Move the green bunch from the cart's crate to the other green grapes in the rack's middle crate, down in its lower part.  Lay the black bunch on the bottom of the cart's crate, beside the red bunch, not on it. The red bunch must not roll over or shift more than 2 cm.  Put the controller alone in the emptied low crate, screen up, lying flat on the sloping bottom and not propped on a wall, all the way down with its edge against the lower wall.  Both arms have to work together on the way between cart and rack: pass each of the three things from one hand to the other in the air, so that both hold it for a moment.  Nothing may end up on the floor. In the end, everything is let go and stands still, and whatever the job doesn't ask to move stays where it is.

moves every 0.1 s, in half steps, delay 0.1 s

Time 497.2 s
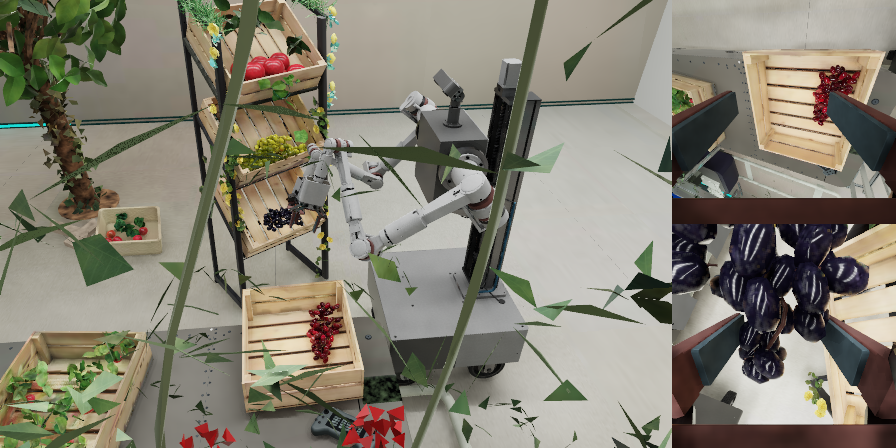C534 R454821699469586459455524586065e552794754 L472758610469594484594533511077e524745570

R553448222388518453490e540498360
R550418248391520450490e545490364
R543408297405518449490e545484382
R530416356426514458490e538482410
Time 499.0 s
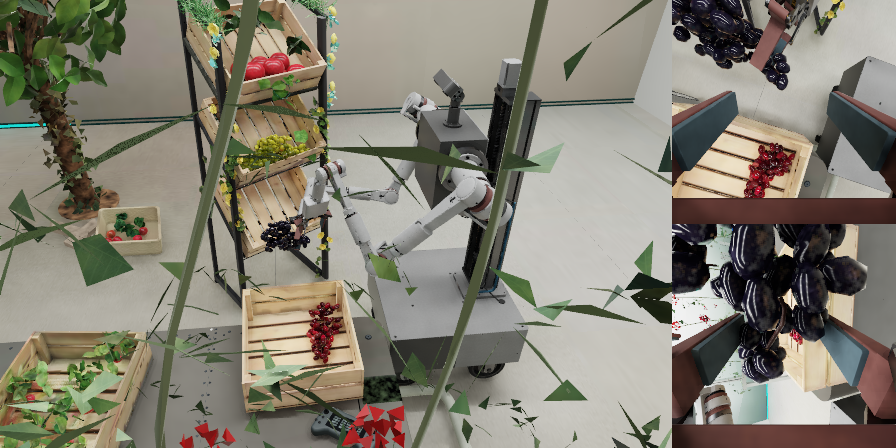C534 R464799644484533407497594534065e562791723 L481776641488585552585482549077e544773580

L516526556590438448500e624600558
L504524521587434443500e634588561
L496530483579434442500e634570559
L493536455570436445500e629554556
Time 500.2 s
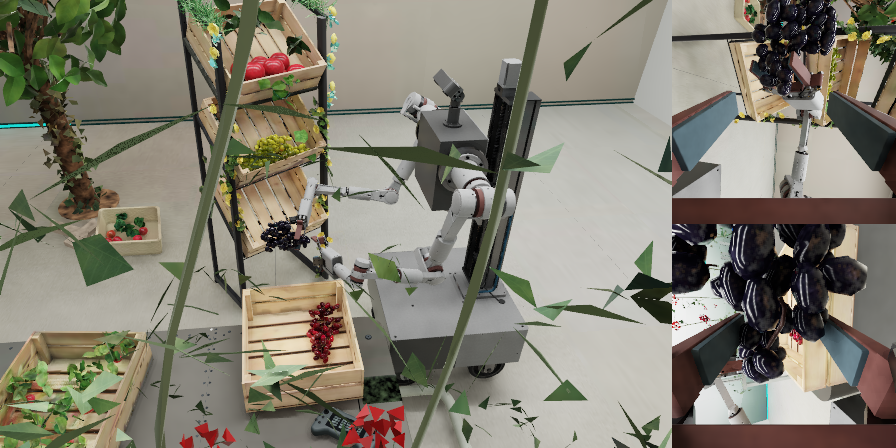C534 R464799644484533407497594534065e562791723 L481790632453519586494402518077e592799602

hold
L495502509
L490506521
L487506525e513512471
L492504515e520518450
L498510514
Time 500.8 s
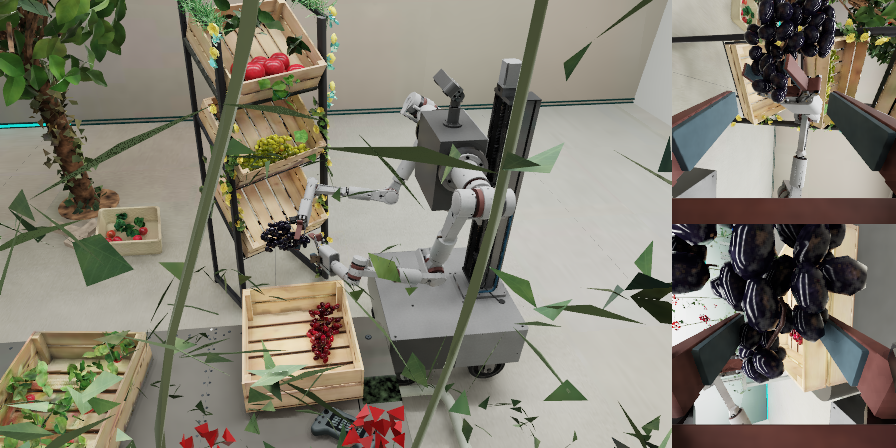C534 R464799644484533407497594534065e562791723 L478790636453518586494402517077e593800599

L492508519498500498500
L489504523e508510465
L490502521e512514447
L496510518
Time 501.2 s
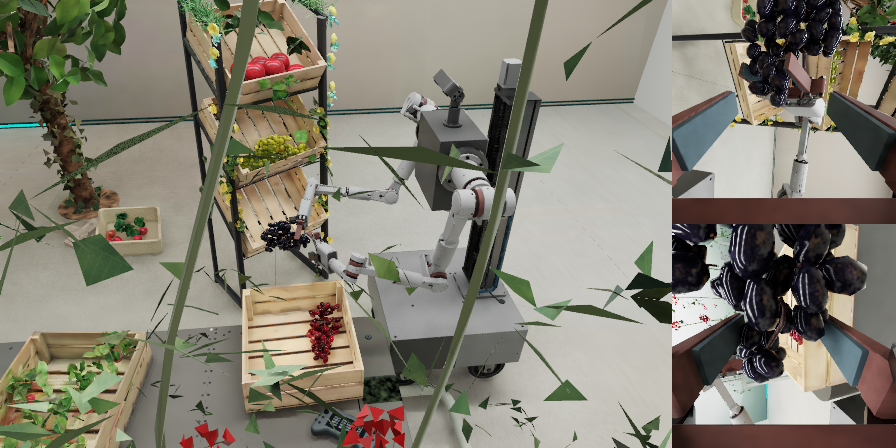C534 R464799644484533407497594534065e562791723 L476791640453519586493402518077e594801594

L492508515
L494504513e505508458
L495502511e508510443
L499508510
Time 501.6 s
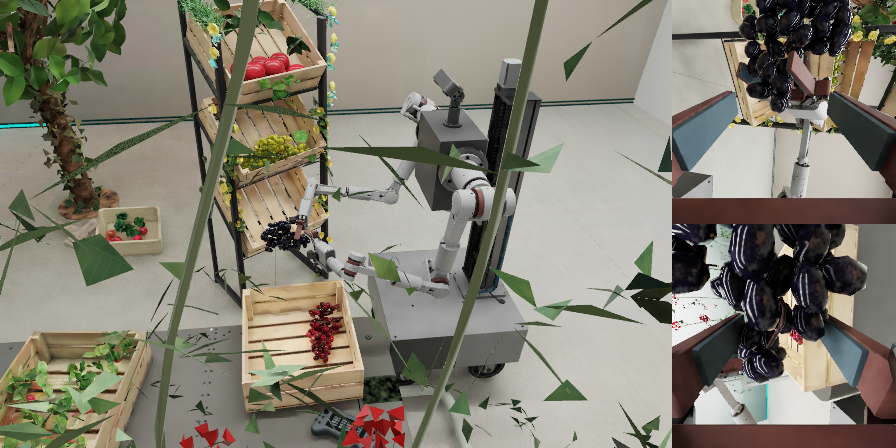C534 R464799644484533407497594534065e562791723 L475792643453519586493402518077e595803587

L495504509
L495502509e500502468
L495502509e501504458
L499506508
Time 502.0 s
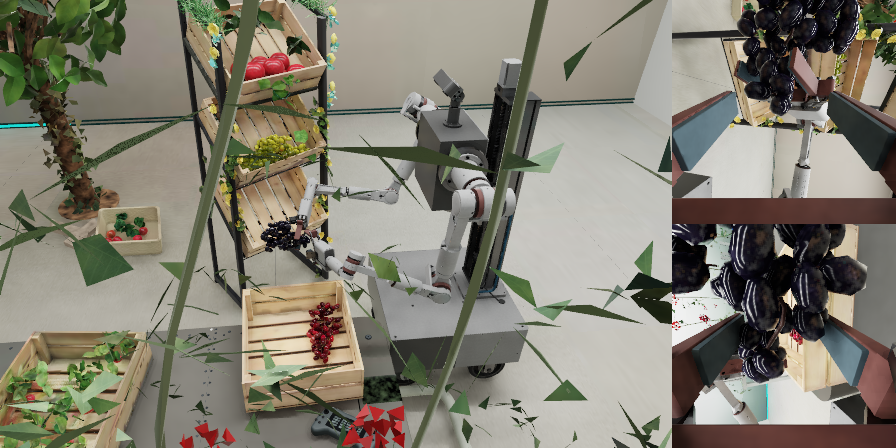C534 R464799644484533407497594534065e562791723 L474793645453519586493402518077e595803582

L497504508
L497502508
L497502506e499502472
L498502504e500502466
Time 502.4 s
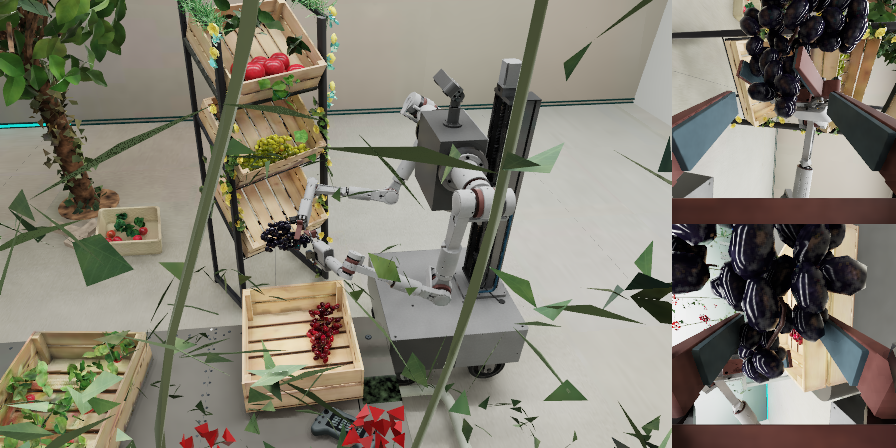C534 R464799644484533407497594534065e562791723 L473793647453518586493402517077e595803580

L500504504
L498500504
L498500504
L498502504e498500482
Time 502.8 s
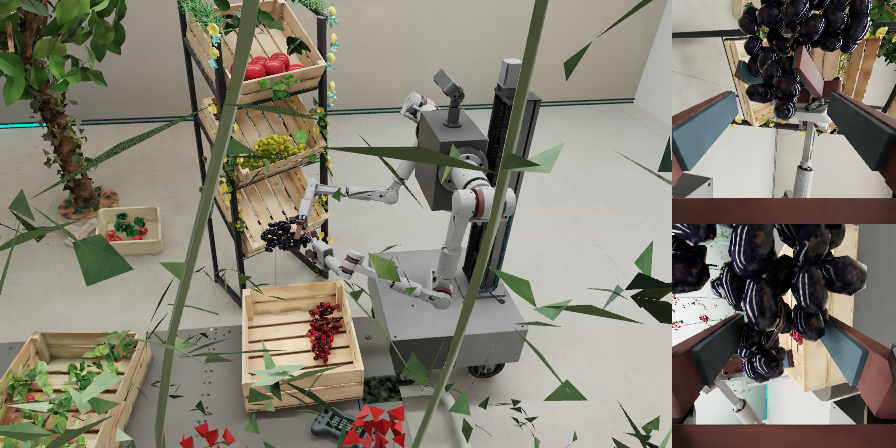C534 R464799644484533407497594534065e562791723 L473793647453519586493402518077e594803576

L498502504e498500480
L500504504
L498500504
L498500504
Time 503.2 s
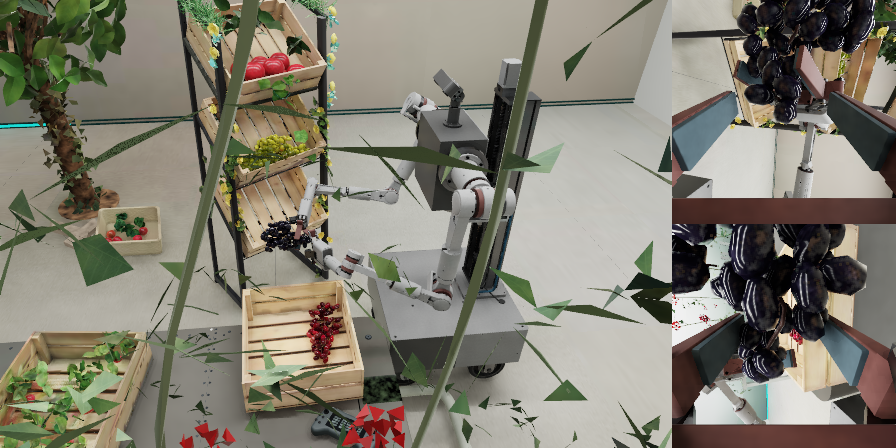C534 R464799644484533407497594534065e562791723 L472794648453519586493402518077e594803574

L498502504
L498502504e500500486
L498500504e498500484
hold
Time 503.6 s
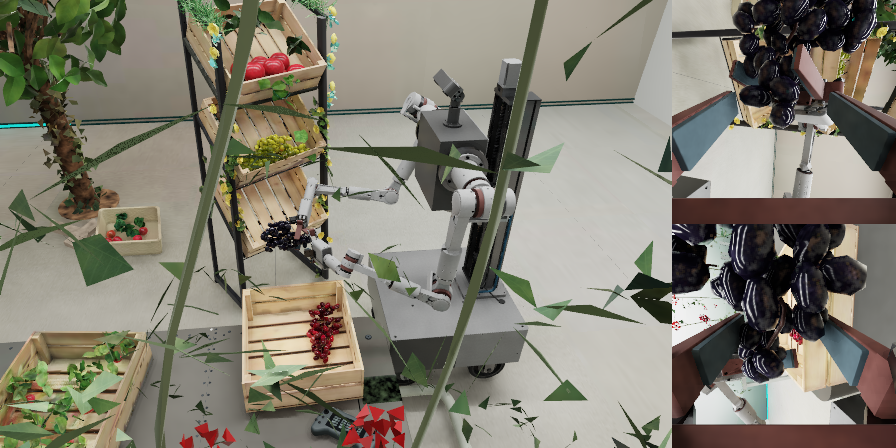C534 R464799644484533407497594534065e562791723 L472794650453519586493402518077e593803574

hold
hold
hold
L500500500500500500460
L500500500500500500460
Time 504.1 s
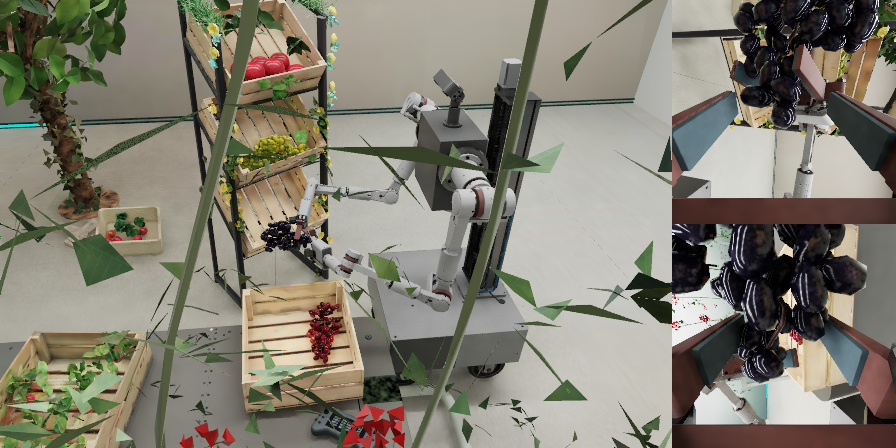C534 R464799644484533407497594534065e562791723 L472794649453519586493402518068e593803573

L500500500500500500460
L500500500500500500460
L500498502500500500460
L500498500500500500460
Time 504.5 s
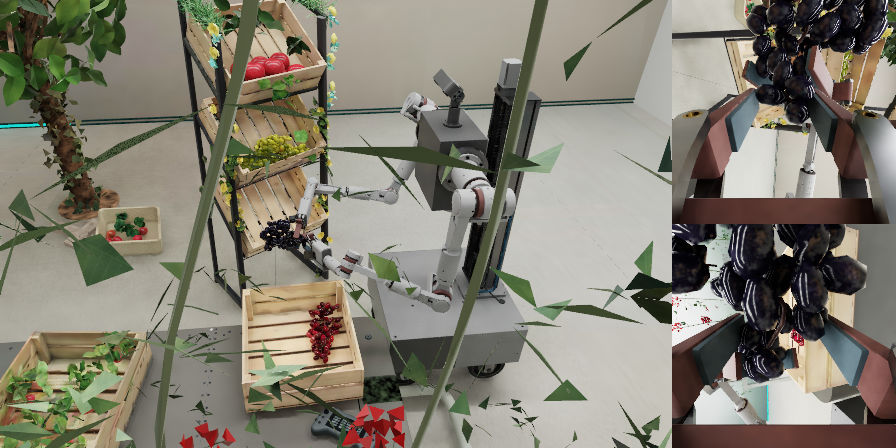C534 R463799645483533407497594534065e562791723 L472795649453520586492402519044e593803573

L500500500500500500460
hold
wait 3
R500502498500498500514
R500502500500498500514
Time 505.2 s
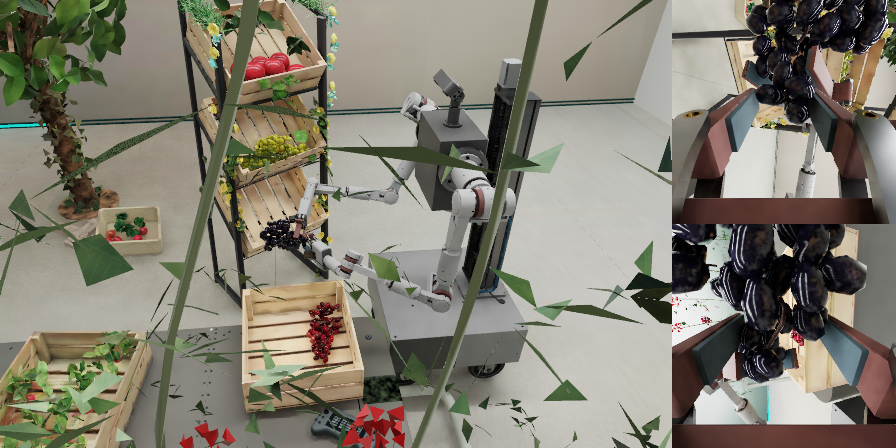C534 R463799645483533407497594534065e562791723 L472795649453520586492402519044e593803573

R500500500500500500513
hold
hold
hold
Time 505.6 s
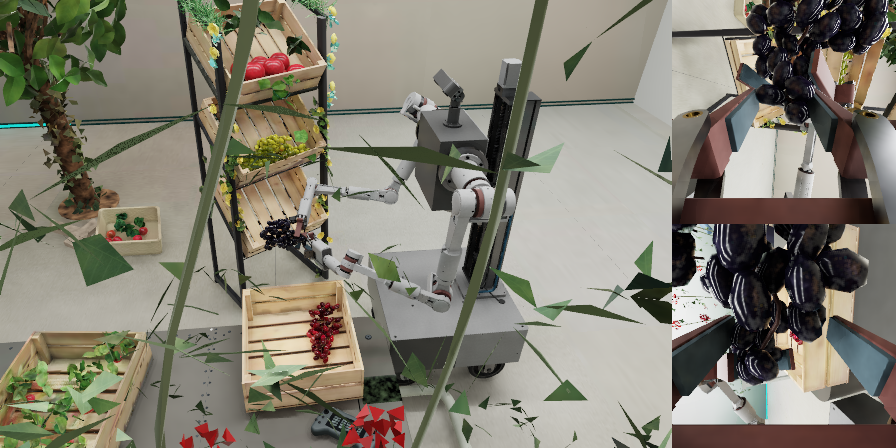C534 R464799645484533407496594534077e562792726 L472795649453520586492402518044e593803573

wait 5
R500488538e498508522
R509460618498502500500e497524568
R522444669e497534602
R527458638504500500500e499526586
R513486562e498510540
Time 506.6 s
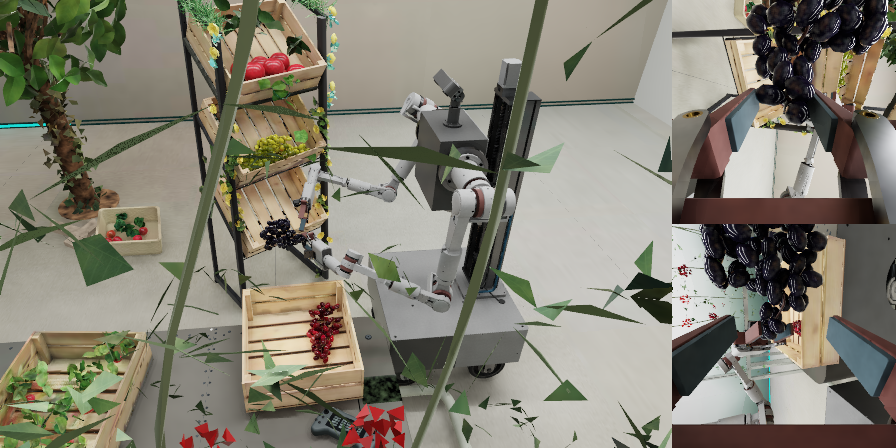C534 R468789671484533407497594534077e561795737 L472795649453520586492402518044e593803573

R503498512
hold
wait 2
L501504494496500504490e501500492
L501514476485504512490e495498471
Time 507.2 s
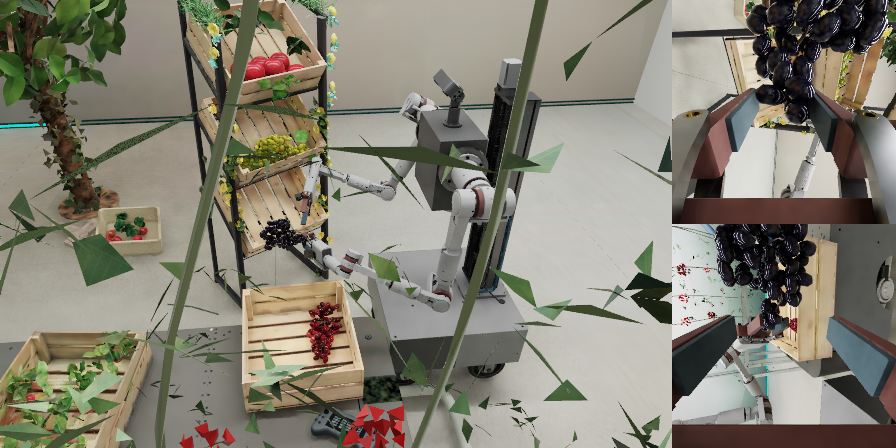C534 R469789673484533407496594534077e561796740 L472794649453520586493402519044e593803570

L500528450470510521490e486492442
L495538421455512529490e479484415
L492542394441516538490e478476393
L490542368433522541490e473464376
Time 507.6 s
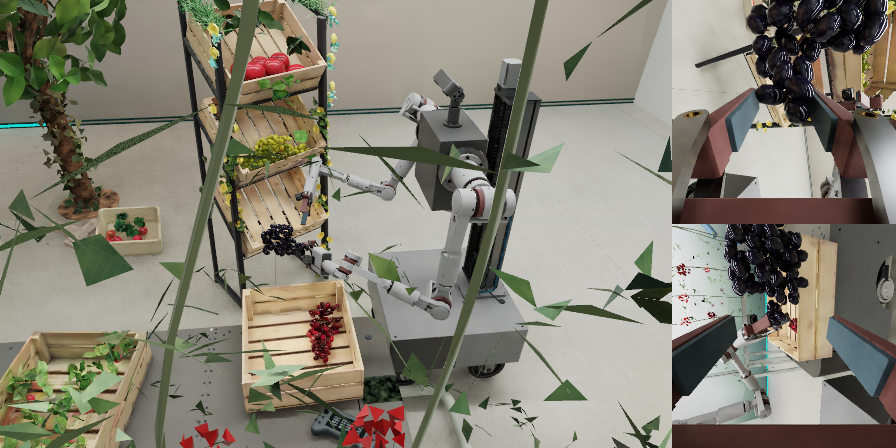C534 R469789673484533407496594534077e561796740 L471802633455537581517414549044e590799555

L487538344427524542490e475450364
L485528323423528542490e477436361
L487514311421530538490e479422363
L486498303422530534490e484412367
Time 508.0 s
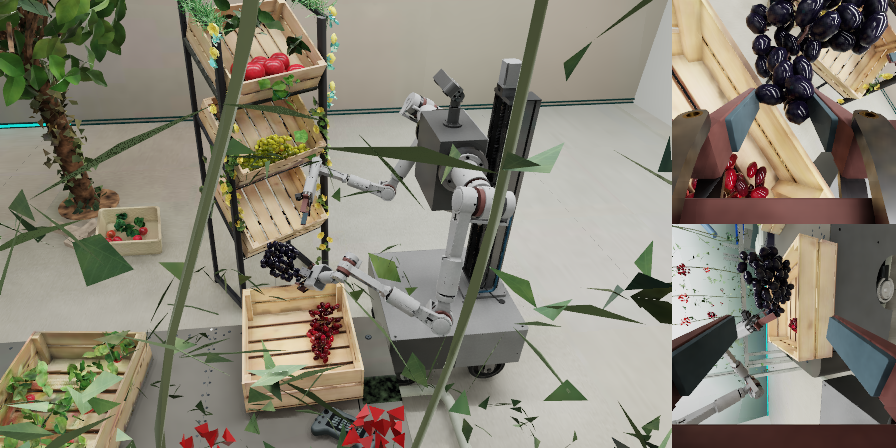C534 R469789673484533407496594534077e561796740 L469809598455564562552463577044e585787528

L488482303424530530490e491406380
L490468314429528524490e498406395
L496462335438524517490e502412412
L499460361450518513490e505424432
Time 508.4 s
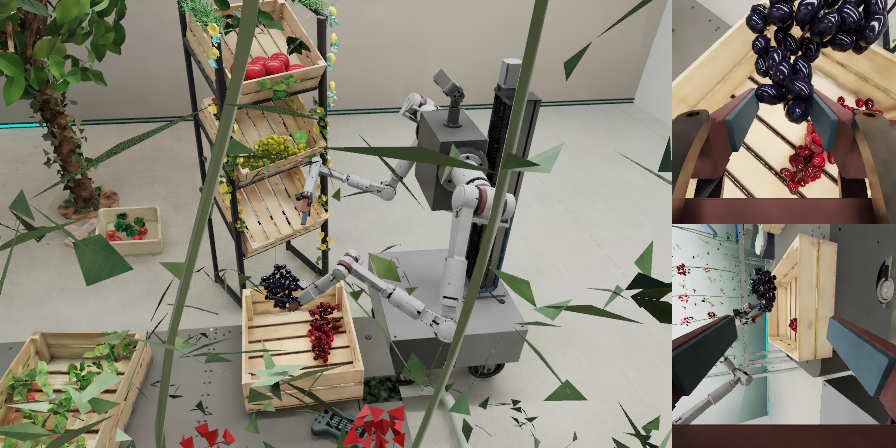C534 R469789673484533407496594534077e561796740 L467803559451581533571515569044e584770507

L501466396463512508490e507442453
L501478440479506504490e503464472
L500490478492502501490e501486490
L500498496
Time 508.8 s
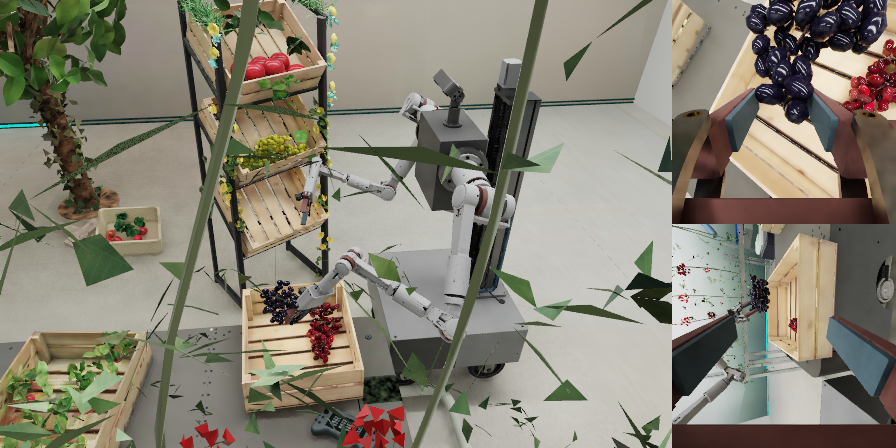C534 R469789673484533407496594534077e561796740 L467799544450584521574529560044e585760498

hold
hold
hold
L492544495502500500490e511522511
L486650482e536570542
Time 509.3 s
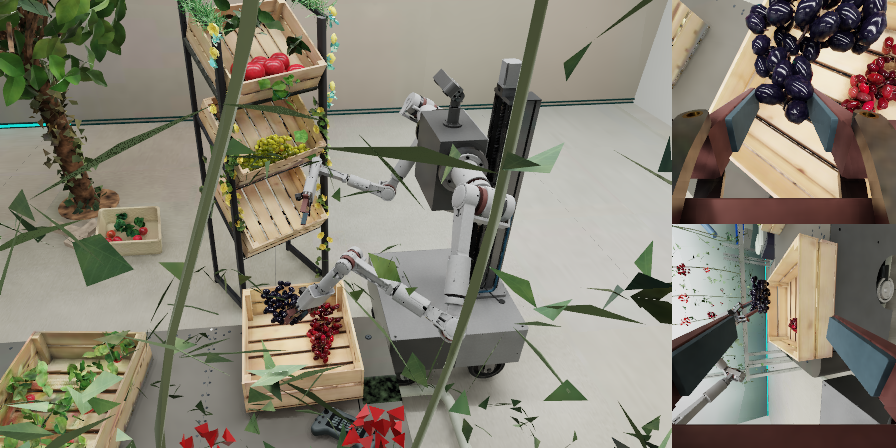C534 R469789673484533407496594534077e561796740 L466800544448583521574530560044e587764501

L503738470e561602565
L526710479e558582557
L523600490e529536527
L508522501
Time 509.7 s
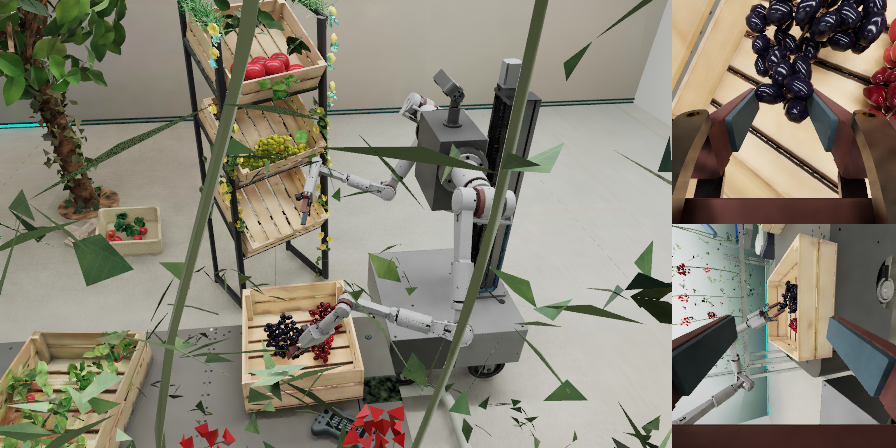C534 R469789673484533407496594534077e561796740 L468838540450584522575528560044e594776509

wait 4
L500502500
L500504500
L500504500
L500504500
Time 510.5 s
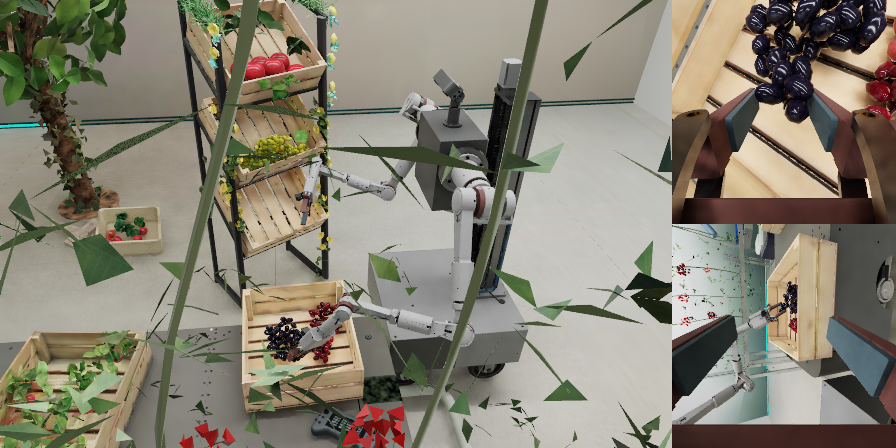C534 R469789673484533407496594534077e561796740 L468838540450584522575529560044e595777509

L500506500
L500506500
L500504500
L500504500
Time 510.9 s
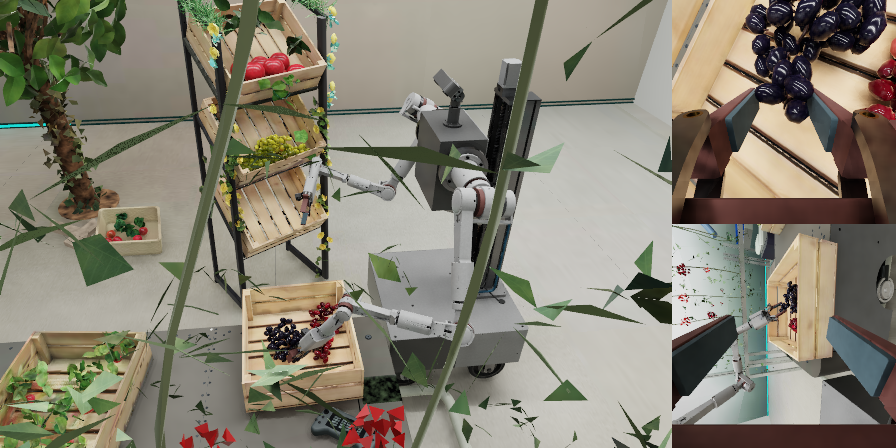C534 R469789673484533407496594534077e561796740 L468839540450584522575529560044e595777510

L500506498
L500506500
L500506500
L500506500
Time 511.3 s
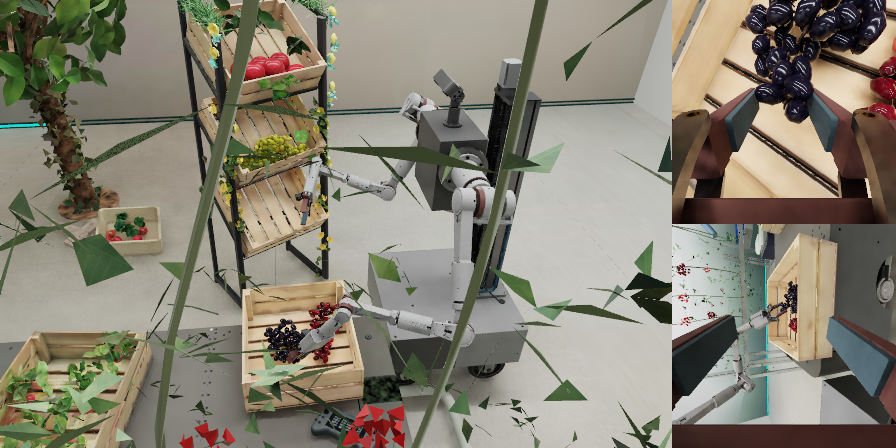C534 R469789673484533407496594534077e561796740 L468840540450584522575529560044e595777510

hold
L500504500
L500506500
L500506500
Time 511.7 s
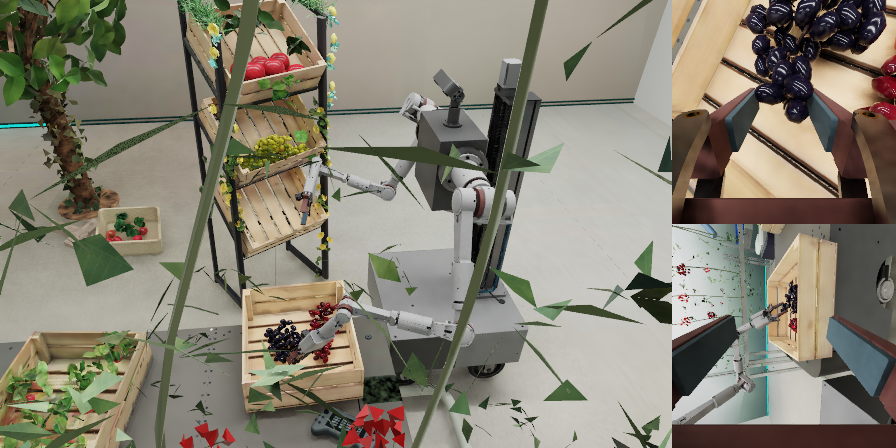C534 R469789673484533407496594534077e561796740 L468841540450584522575529560044e595778510

L500504500
L500504500
L500506500
L500506500
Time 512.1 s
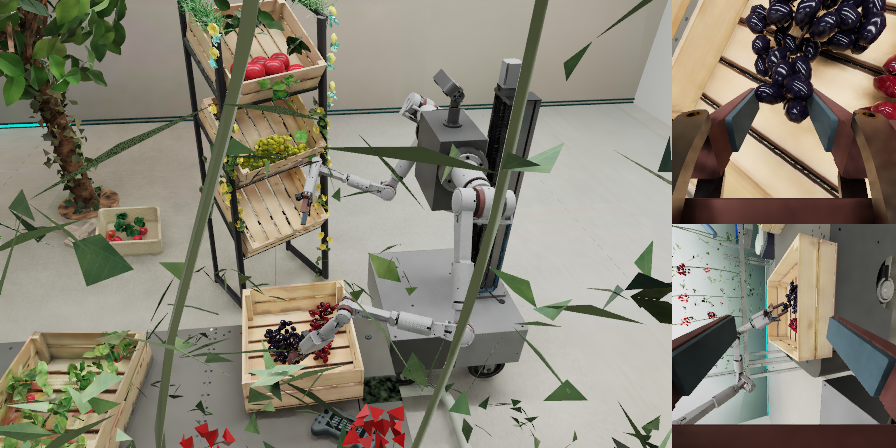C534 R469789673484533407496594534077e561796740 L468842540450584522575529560044e595778510

L500506500
L500504500
L500504500
L500506500
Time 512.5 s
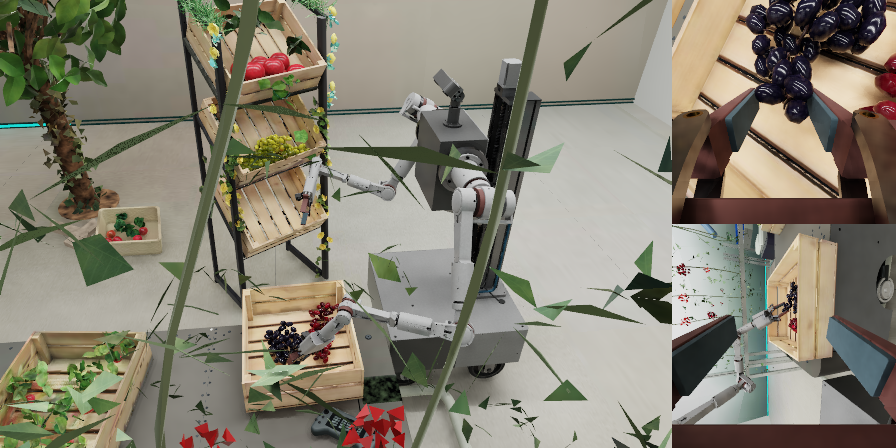C534 R469789673484533407496594534077e561796740 L468843540450584522575529560044e595778511

L500506500
L500504500
L500504500
L500506500
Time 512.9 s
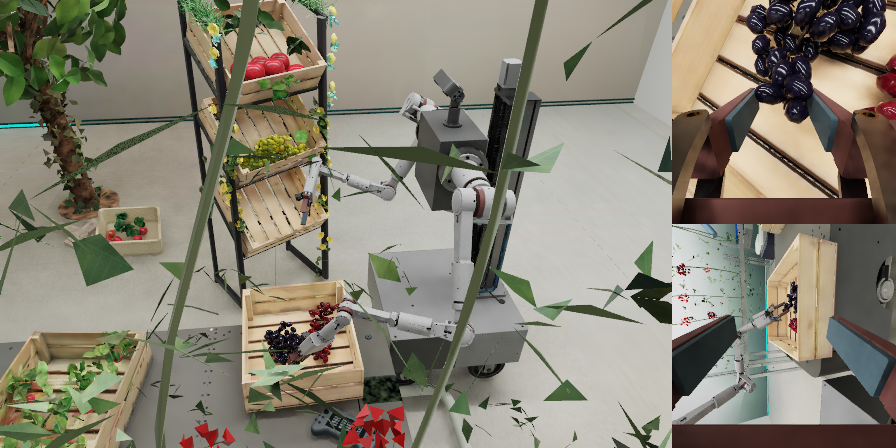C534 R469789673484533407496594534077e561796740 L468843540450584522574529560044e595778511

L500506500
L500500500
L500500500
hold
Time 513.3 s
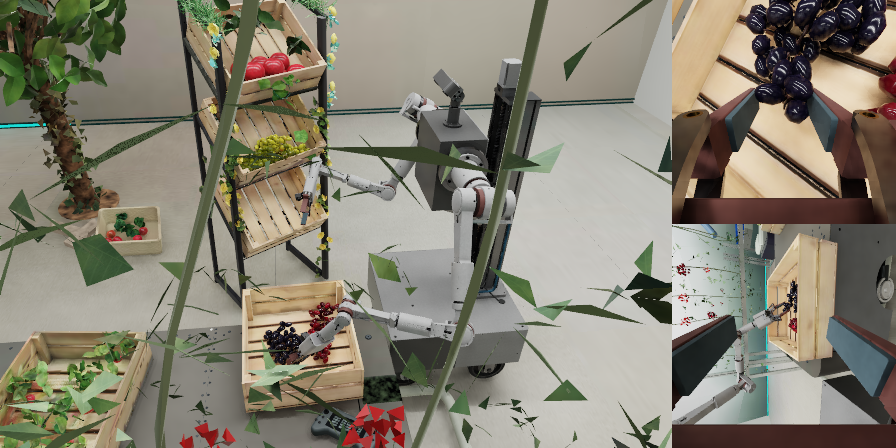C534 R469789673484533407496594534077e561796740 L467844540449583522574529561044e595779511

hold
L500500500500500500526
L500500500500500500526
L500502500500500500524
L500500500500500500507
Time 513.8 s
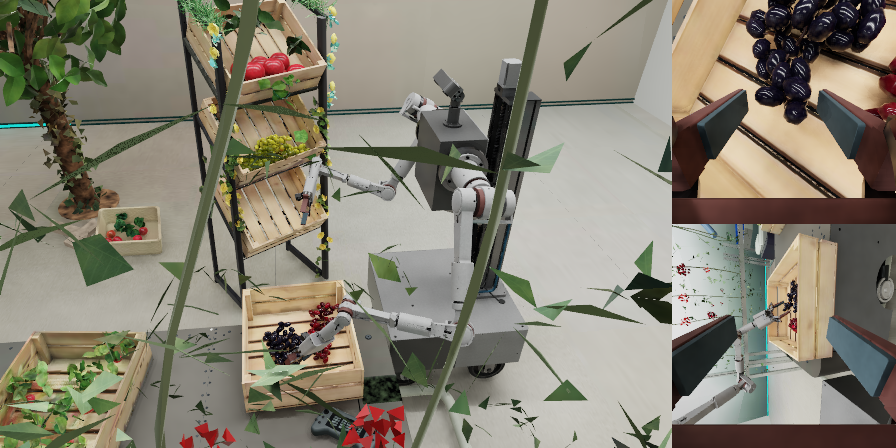C534 R469789673484533407496594534077e561796740 L467844540449583522574529561069e596779511

hold
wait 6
L515476496
L529454489
L537430472500496498509
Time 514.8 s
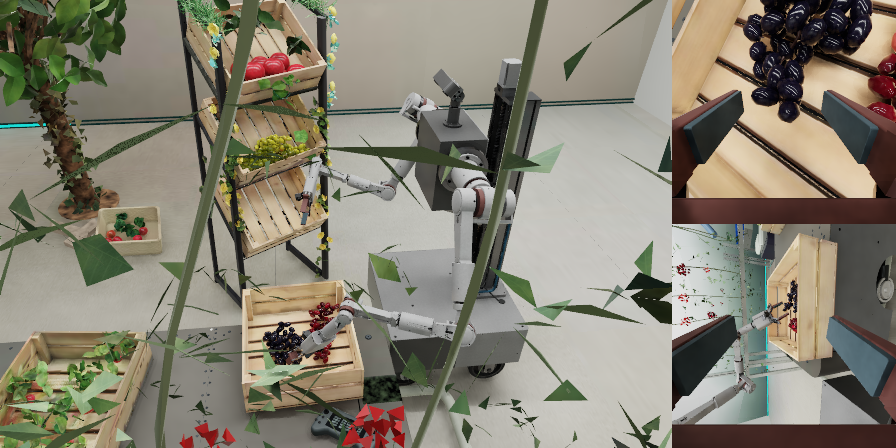C534 R469789673484533407496594534077e561796740 L470839539449583522574529560069e597777508

L544414463500492496509
L530414445501482490507
L518424432502472484500
L506424426502468484500
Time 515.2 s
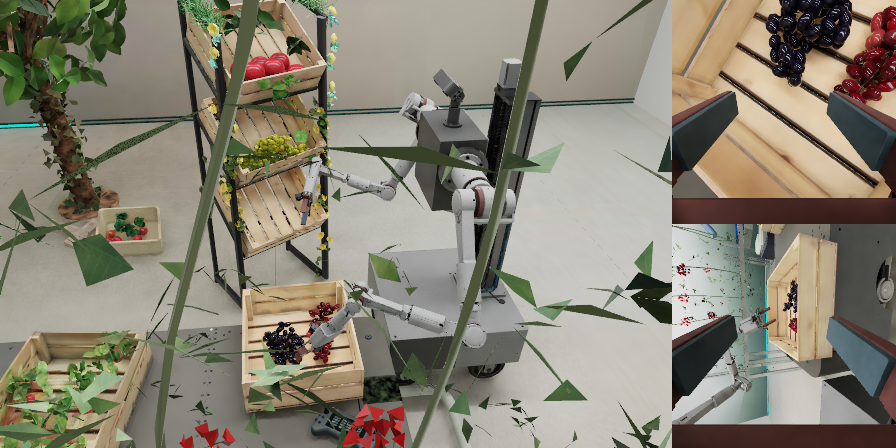C534 R469789673484533407496594534077e561796740 L478823528454587517568522571076e599769501

L504426426502468484500
L504426426502470482500
L504426426502470482500
L502424426502468484500
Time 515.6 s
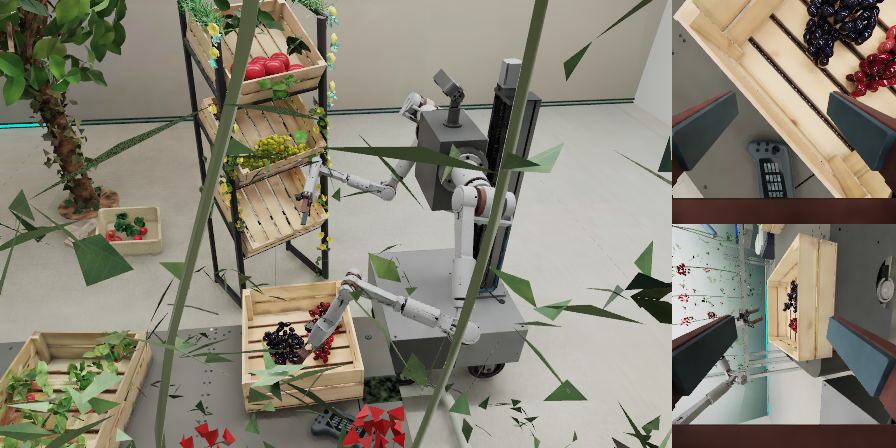C534 R469789673484533407496594534077e561796740 L480808513464593509551512585076e592760496

L504426428502468484500
L501456458501482490500
L495484487
hold
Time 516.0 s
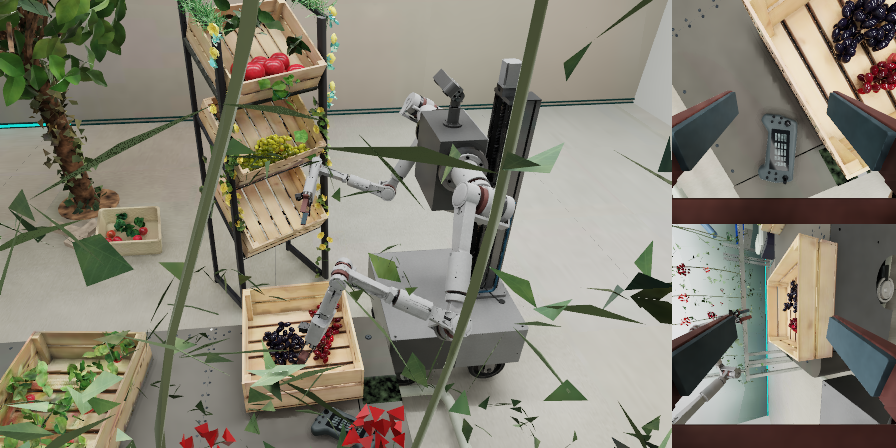C534 R469789673484533407496594534077e561796740 L480798503470595504539508592076e586753494

hold
hold
L509508493500494500500e506510505
L531530471503474494500e519532514
L566562447509452487500e531558528
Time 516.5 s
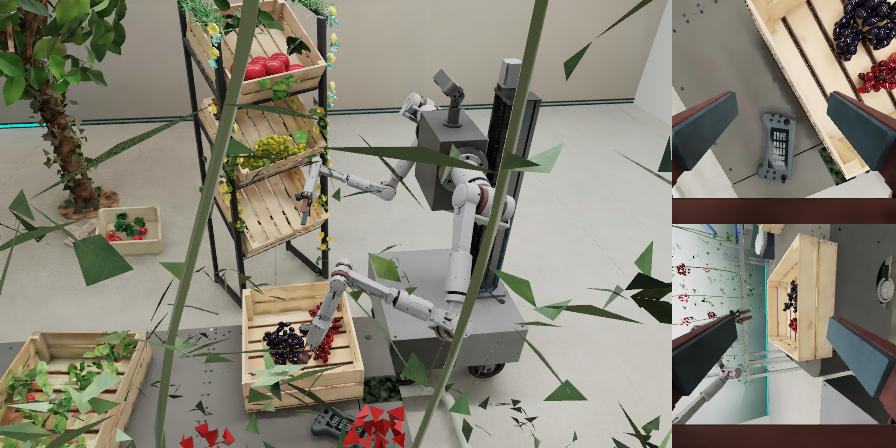C534 R469789673484533407496594534077e561796740 L483801500472596503531507595076e588757496

L602588429512434481500e550578540
L640604419513422477500e565586549
L666608422511418473500e575582553
L676600435509422473500e575570551
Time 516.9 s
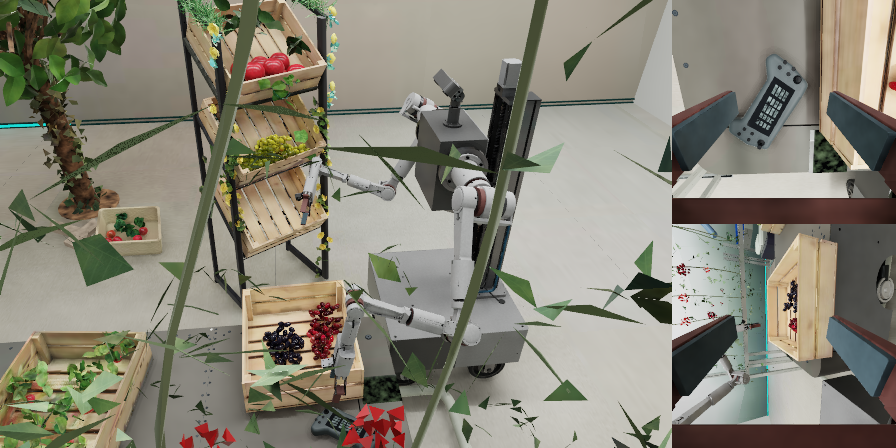C534 R469789673484533407496594534077e561796740 L511821483488599499476498597076e598771504

L656578455505436476500e566554543
L603548477504462484500e543532529
L539520494503486494500e517512512
L506504499
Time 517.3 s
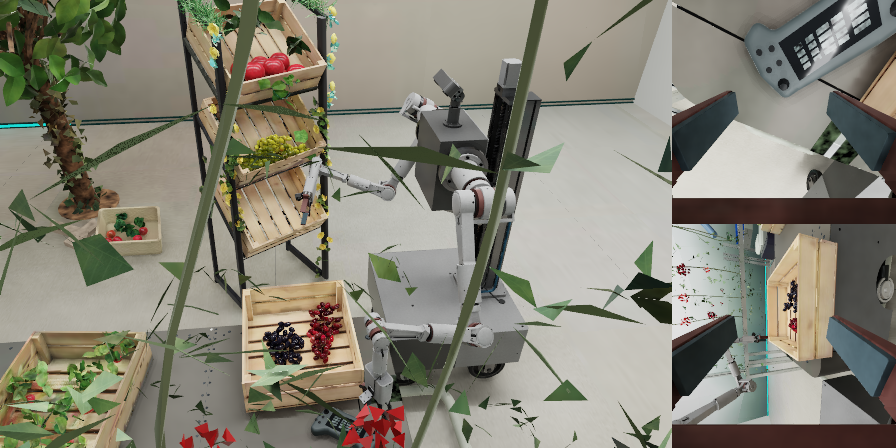C534 R469789673484533407496594534077e561796740 L533832478500600501447499585076e608780511

hold
hold
hold
L498512500498500502460
L498522502498500502460
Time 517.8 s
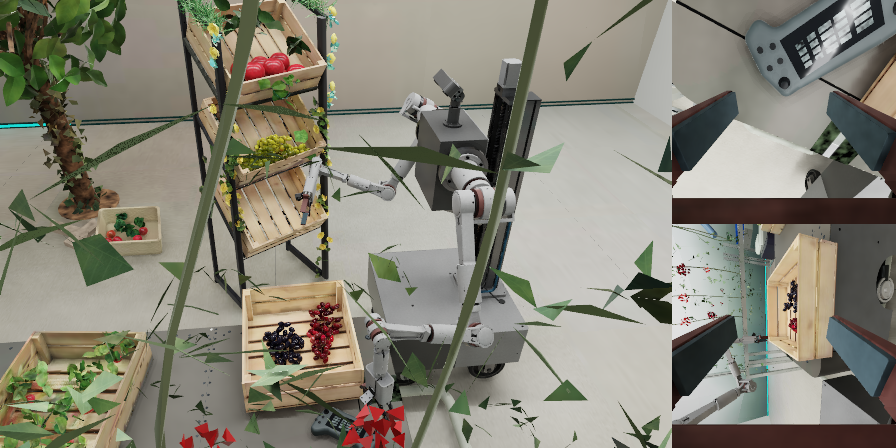C534 R469789673484533407496594534077e561796740 L533832477499600499447500585068e609780511

L500524502500500500467
L498522502500500500487
L500516500
L500516500
